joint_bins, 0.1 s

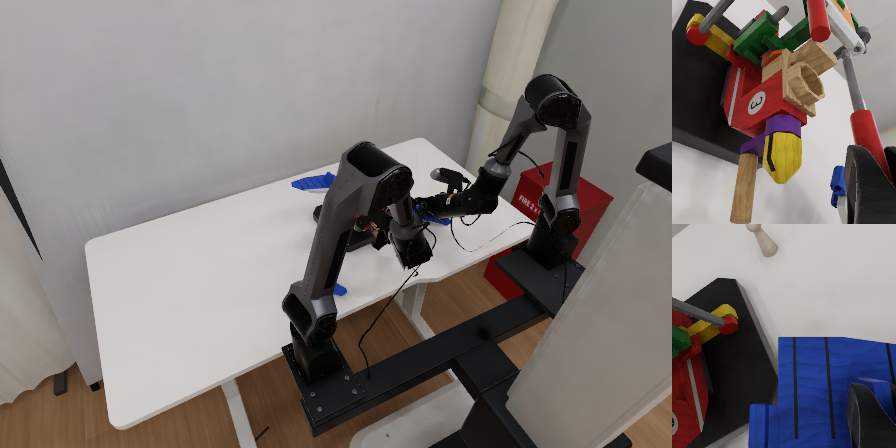R joints 59 104 -21 68 -44 17, 255 -148 106, 73 3 -68, -33 -86 -39, 8. L joints -83 112 -35 -71 -65 -30, 227 1 176, 88 -30 -36, 6 -70 72, 11. Camera -392 449 840, 66 -33 -68, -45 -89 0

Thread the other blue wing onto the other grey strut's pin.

124 124 119 128 127 134 0 128 128 128 128 128 128 0
